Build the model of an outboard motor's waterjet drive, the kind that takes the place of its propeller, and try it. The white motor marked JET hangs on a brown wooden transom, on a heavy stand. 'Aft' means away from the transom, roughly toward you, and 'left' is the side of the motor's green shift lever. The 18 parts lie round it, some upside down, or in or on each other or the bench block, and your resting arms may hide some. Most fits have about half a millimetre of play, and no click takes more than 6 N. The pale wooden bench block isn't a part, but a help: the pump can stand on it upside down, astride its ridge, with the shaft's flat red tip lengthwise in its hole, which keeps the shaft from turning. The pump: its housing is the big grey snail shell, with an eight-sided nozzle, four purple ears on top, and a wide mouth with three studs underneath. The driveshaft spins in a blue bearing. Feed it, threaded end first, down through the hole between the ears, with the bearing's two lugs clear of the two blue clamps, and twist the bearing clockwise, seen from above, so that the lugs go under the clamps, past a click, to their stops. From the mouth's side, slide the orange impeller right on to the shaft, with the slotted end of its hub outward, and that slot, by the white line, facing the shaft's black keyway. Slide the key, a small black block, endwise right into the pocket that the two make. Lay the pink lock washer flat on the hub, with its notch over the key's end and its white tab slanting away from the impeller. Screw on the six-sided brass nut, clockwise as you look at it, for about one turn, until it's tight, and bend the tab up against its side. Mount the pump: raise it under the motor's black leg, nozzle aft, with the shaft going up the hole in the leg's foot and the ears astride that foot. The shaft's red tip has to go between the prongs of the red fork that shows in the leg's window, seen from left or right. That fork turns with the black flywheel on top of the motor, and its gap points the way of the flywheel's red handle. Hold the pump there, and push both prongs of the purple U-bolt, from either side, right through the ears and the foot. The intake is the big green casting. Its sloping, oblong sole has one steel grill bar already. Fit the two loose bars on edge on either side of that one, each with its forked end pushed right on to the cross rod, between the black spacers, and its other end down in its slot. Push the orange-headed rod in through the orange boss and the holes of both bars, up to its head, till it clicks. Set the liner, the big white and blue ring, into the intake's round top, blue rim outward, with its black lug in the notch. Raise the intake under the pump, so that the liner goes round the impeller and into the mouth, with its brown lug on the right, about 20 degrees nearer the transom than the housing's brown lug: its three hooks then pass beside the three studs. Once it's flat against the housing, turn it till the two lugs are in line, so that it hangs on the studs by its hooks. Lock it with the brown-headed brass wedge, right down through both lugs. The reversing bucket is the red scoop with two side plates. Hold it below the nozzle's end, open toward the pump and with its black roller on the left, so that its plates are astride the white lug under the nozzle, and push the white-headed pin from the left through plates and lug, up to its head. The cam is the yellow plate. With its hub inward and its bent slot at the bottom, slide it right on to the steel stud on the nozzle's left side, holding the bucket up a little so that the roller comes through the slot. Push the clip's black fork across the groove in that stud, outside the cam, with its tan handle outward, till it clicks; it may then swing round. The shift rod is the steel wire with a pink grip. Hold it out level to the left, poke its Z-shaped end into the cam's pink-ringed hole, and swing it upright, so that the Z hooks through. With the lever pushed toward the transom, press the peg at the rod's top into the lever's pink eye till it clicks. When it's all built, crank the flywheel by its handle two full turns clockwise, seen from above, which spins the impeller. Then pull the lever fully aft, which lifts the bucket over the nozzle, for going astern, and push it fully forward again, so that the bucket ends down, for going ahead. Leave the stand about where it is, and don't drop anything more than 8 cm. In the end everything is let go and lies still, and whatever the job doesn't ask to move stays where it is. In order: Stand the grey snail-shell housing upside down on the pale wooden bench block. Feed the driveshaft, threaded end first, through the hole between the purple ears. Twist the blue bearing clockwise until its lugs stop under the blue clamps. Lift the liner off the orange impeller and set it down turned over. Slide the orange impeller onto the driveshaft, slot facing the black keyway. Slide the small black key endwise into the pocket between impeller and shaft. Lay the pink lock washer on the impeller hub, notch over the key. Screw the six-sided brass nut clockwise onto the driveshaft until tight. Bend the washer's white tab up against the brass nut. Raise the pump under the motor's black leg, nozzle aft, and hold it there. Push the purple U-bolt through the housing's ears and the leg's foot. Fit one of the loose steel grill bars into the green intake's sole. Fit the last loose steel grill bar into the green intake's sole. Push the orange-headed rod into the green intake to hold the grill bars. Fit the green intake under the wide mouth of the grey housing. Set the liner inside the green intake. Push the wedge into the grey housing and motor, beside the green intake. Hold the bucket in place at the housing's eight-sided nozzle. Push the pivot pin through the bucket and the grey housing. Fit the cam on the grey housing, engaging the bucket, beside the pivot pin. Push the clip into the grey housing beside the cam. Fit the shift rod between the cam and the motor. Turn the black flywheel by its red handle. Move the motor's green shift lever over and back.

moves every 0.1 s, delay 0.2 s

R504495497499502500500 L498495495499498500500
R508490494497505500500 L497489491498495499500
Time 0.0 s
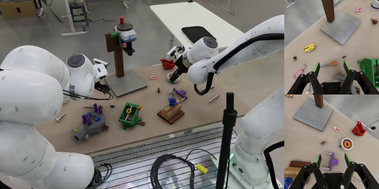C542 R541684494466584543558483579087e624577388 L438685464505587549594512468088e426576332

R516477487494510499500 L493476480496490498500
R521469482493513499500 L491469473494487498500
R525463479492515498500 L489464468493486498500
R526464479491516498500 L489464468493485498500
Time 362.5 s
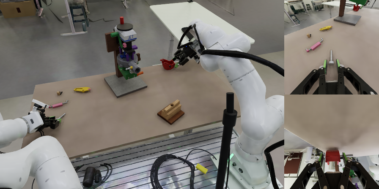C542 R551708562431571484521499402073e590623459 L384710435533559574592499460038e360614311

R496505500
R498503500
R499503500
R499503500
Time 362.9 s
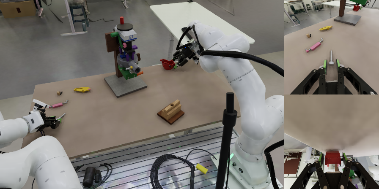C542 R549709562431571483523499403073e589625459 L385710435533559574592499460038e360615312

R499502501
R500501501501501500460 L499500500500500500461
R500501501501501500460 L499500500500500500461
R500501499500500500460 L500500500500500500465
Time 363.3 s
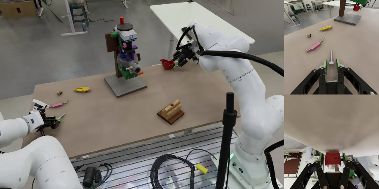C542 R549710562431571484522499403072e589625459 L384710435533559574592500460037e360615312

R499501499500500499460 L501499500500500500475
R500501500500500499460 L501499500500500500481
R500501500500500499460 L501499500500500500481
R501501500500500499460 L500499500500500500481
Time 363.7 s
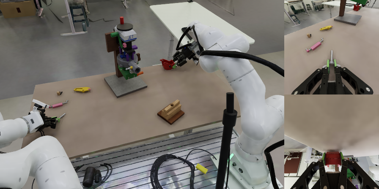C542 R549710562431571484522500402055e589625459 L384711435533559574592500460019e360615312

hold
hold
hold
hold
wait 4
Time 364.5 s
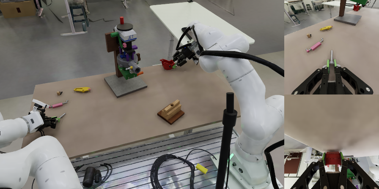C542 R549710562431571484522500402055e589624459 L384710435533559574592500460019e360615312

hold
R500497500 L501497500
R500493500 L501493500
R502485497501498499490 L502486502500499502490
R503478493503496499490 L504481504500498505490
R506477486506491498490 L511481508500496510490
R508481481508488497490 L517483510500495514490
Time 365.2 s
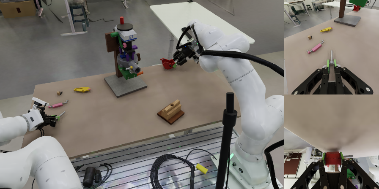C542 R549707562433572484524500403055e589623458 L385706436531560574592502460019e363612311

R508486478509486495490 L522484511499494517490
R508486478509485495490 L522483509499494518490
R508486478509485495490 L524482508497494518490
R508487478509485496490 L525480508495494517490
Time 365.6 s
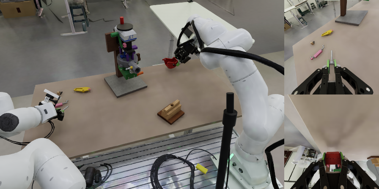C542 R553700555441578481542510410055e587615452 L391699440513565575591521466019e373603307

R507487478508484496490 L526479506492494516490
R505487478508484495490e502478481 L528478506491494516490
R503492487505491497490e504485488 L517485502494496510490e555476504
R502492488504491499490 L520484501491498510490e549487493
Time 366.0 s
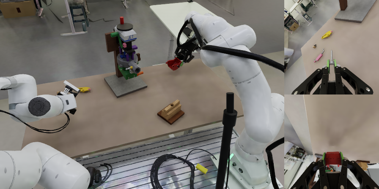C542 R556695546452585479562516424055e585608445 L402692444493571570587539469019e392588311

R504493485505486498490 L525482502488500510490
R501493488504490497490 L519483504491500507490e513501486
R499490487504490498490 L525483502490504504490e493507485
R503492486505486498490 L529481503490508500490
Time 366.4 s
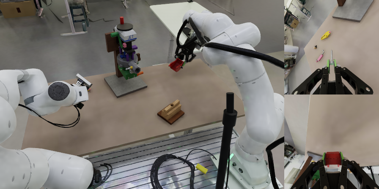C542 R557692541459589478575519436055e586604441 L409686445482577562582546466019e407582311

R502493489503490498490 L519486504494506499490
R499491488504490498490 L517487505498508496490
R501493486505485498490 L523486506500513493490
R500491482506482497490 L530482508501517489490
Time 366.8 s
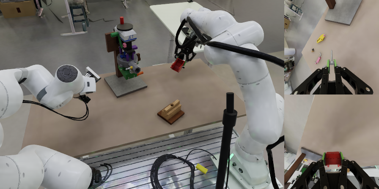C542 R558689537466591477585519450055e585600436 L419681446486583554578543454019e401585307

R499490482505483497490 L527483509502516489490
R499492484505483497490 L526486511503515488490
R499493485505482497490 L527487512503515488490
R499493486505482497490e509487487 L528488514503515488490
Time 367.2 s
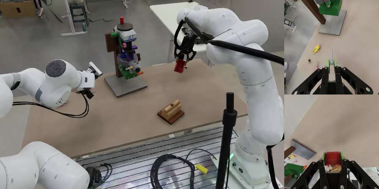C542 R558686531476594477595518474055e586596430 L430675449510582556572533439019e390589308

R498494485504482498490e511487488 L527489514503514487490
R498494485504482498490 L526490516502513486490e454529530
R497495485503482498490 L525491516501513485490e452535533
R495495485503482498490 L524493518500512484490
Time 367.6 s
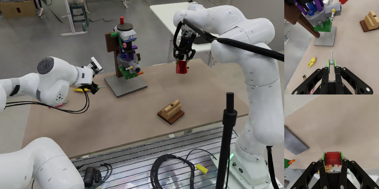C542 R557684526487597479599514502055e588592425 L441671455535575555563525426019e376596316

R496495486503482498490 L523494519500511484490
R497495486504482498490 L523495520500509483490
R496496485503482498490 L523495522499508482490
R496497485503482498490 L523498525498506486490
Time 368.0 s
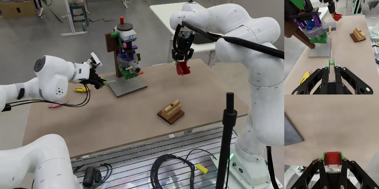C542 R556682520496598482595510529055e590589421 L451668461560564548555512417019e359610330

R496497486503482498490 L524498528498505489490
R496498491502489499490 L516498519499502494490e496516529
R497499490501489499490 L510499514500501497490
R498499490501485499490 L505501511500500499490
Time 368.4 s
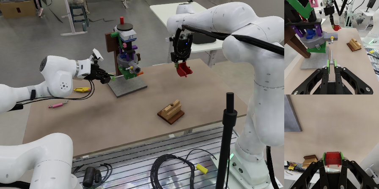C542 R554680515503599486585505552055e593586416 L460667471574552542549500413019e352623346

R493498485502482498490 L506500509
R493498486502481498490 L506500506
R495500487502481498490
R495501488502482499490e517493495 L498500500
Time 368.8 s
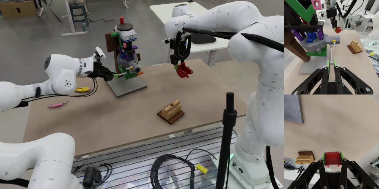C542 R552680511509599490571501570055e596584413 L463667475576551541548499412019e352625352

R494500486502482499490
R495500487502481499490
R494501486501481498490
R493502486501481498490
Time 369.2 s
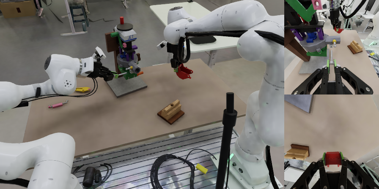C542 R550680506514599496549497587055e602582411 L463667475576551541548499412019e352625352

R493501486502482499490
R494501486502482499490
R495502486501481499490
R494502488501481498490
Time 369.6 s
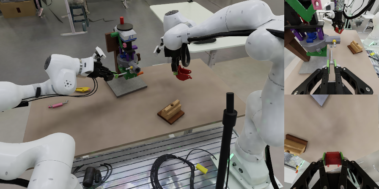C542 R547681501517598503524493597055e606580409 L463667475576551541548499412019e353625352

R493502488502482498490
R493502486502482499490
R493502485502481499490
R493503486501481499490
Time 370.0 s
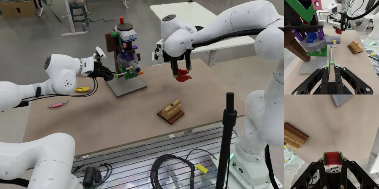C542 R544682496519598510496491599055e610579408 L463667475576551541548499412019e353625352

R492503487501481498490
R492502488502481498490
R493502487502482498490
R492502486502482499490
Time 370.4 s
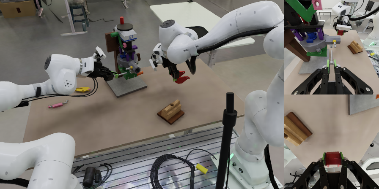C542 R541683491518597517468489594055e615578407 L463667475576551541548499412019e353625352

R492502487502481499490
R491503486502481499490
R491502486502482498490
R490501488502482498490
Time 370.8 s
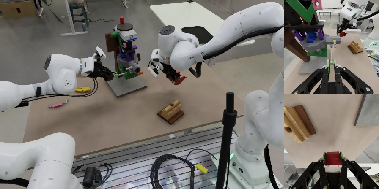C542 R538685486515596525443488582055e619578406 L463667475576551541548499412019e353625352

R489501488503481498490
R489501487503481499490
R489500487503482499490
R489499488502482498490
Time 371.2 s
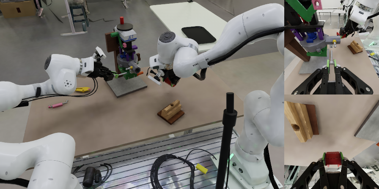C542 R533686481510594532423488562055e622578406 L463667475576551541548499412019e353625352

R487499488503482498490
R486499488503482499490
R486498488504481499490
R486497489504481498490e503499495
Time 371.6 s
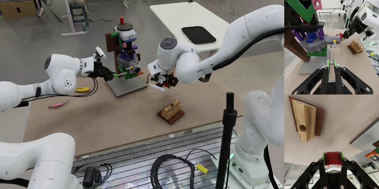C542 R528686476504593538409488539055e624577405 L463667475576551541548499412019e353625352

R484496489504482498490e500499494
R483496490504482498490
R481495491505482498490
R480494490505482499490
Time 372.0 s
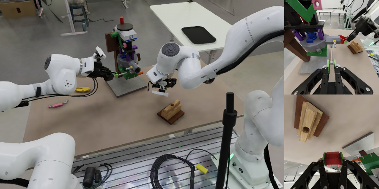C542 R521685471496590543401489512055e625577404 L463667475576551541548499412019e353625352

R478493490505482499490
R478492493505483498490
R476490494506483498490
R476489494506484498490
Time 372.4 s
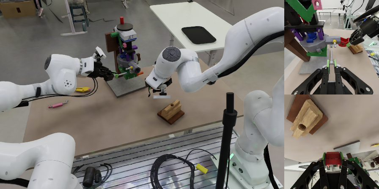C542 R513683467486587547402492485055e624577404 L463667475576551541548499412019e353625352

R484493496504490499490
R489494498502493500490
R487493498503492500490
R488493498503493500490
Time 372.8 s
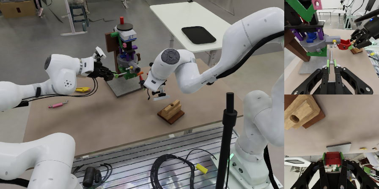C542 R505680465479584549406496466055e622577403 L463667475576551541548499412019e353625352

R491495499502495499490
R492495499501495499490
R494496499501497500490
R495497498501497500490
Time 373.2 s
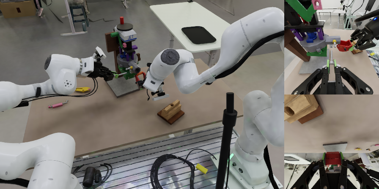C542 R501678464475583550410498457055e620577403 L463667475576551541548499412019e353625352

R494497499501497500490
R492495499501496500490
R494496499501497500490
R497498499
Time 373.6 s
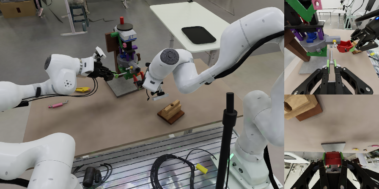C542 R498677464473582550412499453055e620577403 L463667475576551541548499412019e353625352

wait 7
R500499502
R501499503
R500499506500501500490
R499500508
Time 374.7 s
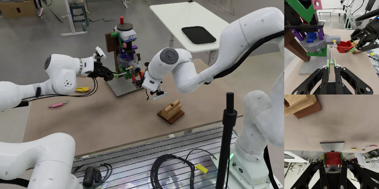C542 R497676464472582550413500451055e619577403 L463667475576551541548499412019e353625352

R495500508
R494501505
R494501503
R495500503
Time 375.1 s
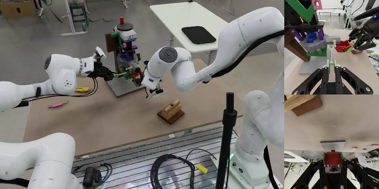C542 R496676467472582550412500452055e618577403 L463667475576551541548499412019e353625352

R496500504
R496500504
R497501502
R498501502
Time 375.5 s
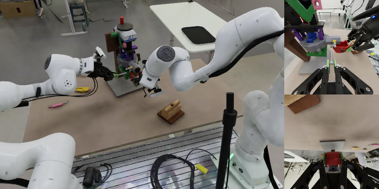C542 R495676468472582550412500452055e615577403 L463667475576551541548499412019e353625352

hold
hold
hold
hold
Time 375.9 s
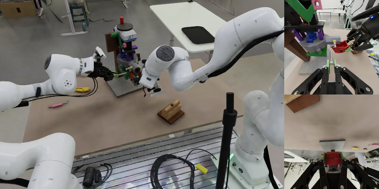C542 R494676469472582550412500452055e614578403 L463667475576551541548499412019e353625352

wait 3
R499500500
R499500501
R498499503
R498499505499500501490
R498499506
R498500506
R498500504
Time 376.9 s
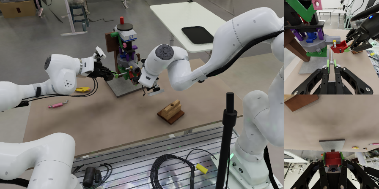C542 R493676470472582550412499452055e613578403 L463667475576551541548499412019e353625352

R498500503
R500500502
hold
hold
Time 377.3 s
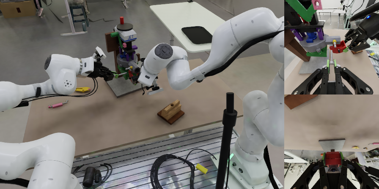C542 R493676471472582549412499452055e612578403 L463667475576551541548499412019e353625352

hold
hold
R500501500
hold
hold
R500501500
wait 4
L501501500
L502501501500498500490
L504501502
L506501502500497501490
L505501502
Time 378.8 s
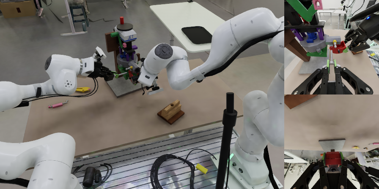C542 R492676472472582549412498452055e612578403 L464667475575550542549499413019e353625353

L504501502
hold
hold
hold
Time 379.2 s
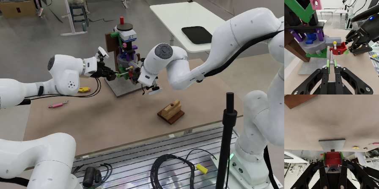C542 R492676472472582549412498452055e612578403 L466667476574551544551499414019e355621354

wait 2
L501500500
L502500501
L504500502
L504500503
L504501503
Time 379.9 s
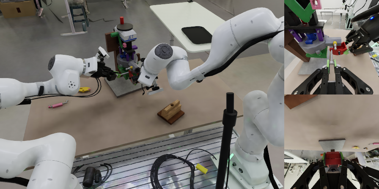C542 R492676472472582549412498452055e612578403 L466667476574551544551499414019e355621355

L505501503
L506500503
L507500504
L508500504
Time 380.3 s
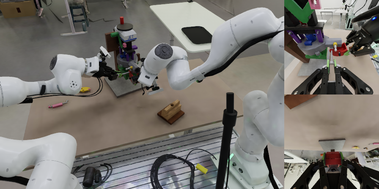C542 R493676472472582549412498452055e612578403 L468667477574551544551499414019e356620357

L508500504
L508500503
L508500504
L508500503
